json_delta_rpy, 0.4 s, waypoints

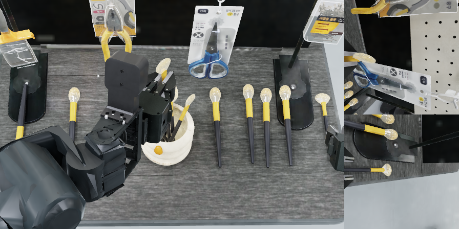R 554 -312 62, 71 -1 -70, -2 -100 0, 20. L 551 37 238, 86 -34 -38, -33 -94 10, 7. Camera 153 29 875, 47 -1 -88, 3 -100 3

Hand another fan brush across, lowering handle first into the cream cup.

{"right": {"position": {"x": 16.4, "y": -0.3, "z": -11.9}, "rotation": {"roll": -0.1, "pitch": 0.4, "yaw": 0.0}, "grip": 0.19}, "left": {"position": {"x": -2.7, "y": 0.9, "z": -31.2}, "rotation": {"roll": -0.5, "pitch": 1.9, "yaw": -0.3}, "grip": 0.00}}
